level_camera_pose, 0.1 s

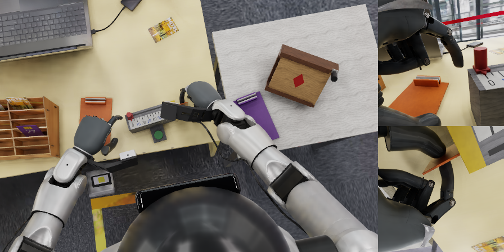R -21 1224 264, -49 86 -12, -25 -1 97, 0, tips 49 122 88, 41 127 115, 16 103 60, 2 115 66, -20 114 63. L -208 1188 187, 28 89 37, -29 44 -85, 59, tips 58 -91 114, 47 -169 113, 21 -111 51, 1 -118 56, -19 -119 55. Camera 1260, 0 99 16, 100 0 0
R495806316451586488475499597000t500500500i500500500m500500500r500500500l500500500 L448797297528589537471544415059t500500500i500500500m500500500r500500500l500500500

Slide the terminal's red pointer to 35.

R495806316451586488474499597000 L448797297528589537471545415063t500499500i500501500
